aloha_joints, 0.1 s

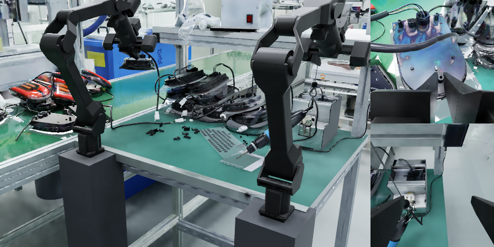R joints 0 69 75 -45 1 0, 349 -315 291, 78 -2 -62, -2 -100 0, 85. L joints 6 64 72 -57 -8 -9, 291 364 259, 63 21 -74, 31 -95 0, 5. Camera -777 -592 489, 78 54 -32, 57 -82 0
[0.109, 1.119, 1.257, -0.990, -0.138, -0.154, 0.05, -0.005, 1.204, 1.311, -0.779, 0.010, 0.008, 0.99]

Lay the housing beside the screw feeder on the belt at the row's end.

[0.242, 1.206, 1.201, -0.847, -0.141, -0.158, 0.00, -0.005, 1.204, 1.311, -0.779, 0.010, 0.008, 0.99]
